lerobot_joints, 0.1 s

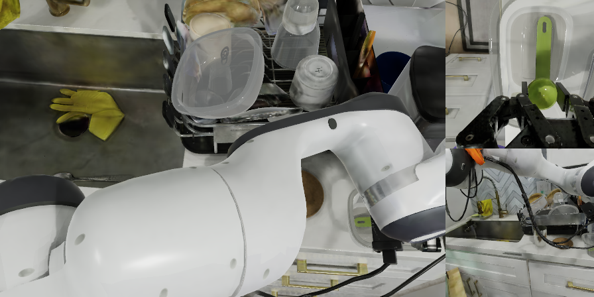R joints -26 41 -5 -71 4 123 23, 684 -391 283, 12 -9 -99, 81 58 5, 42. Camera 313 -261 963, 35 29 -89, 64 -77 1
{"j1.pos": -26.2, "j2.pos": 41.2, "j3.pos": -5.0, "j4.pos": -71.4, "j5.pos": 3.9, "j6.pos": 122.8, "j7.pos": 22.8, "grip.pos": 48}

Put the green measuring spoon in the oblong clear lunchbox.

{"j1.pos": -26.2, "j2.pos": 41.2, "j3.pos": -5.0, "j4.pos": -71.4, "j5.pos": 3.9, "j6.pos": 122.8, "j7.pos": 22.8, "grip.pos": 8}
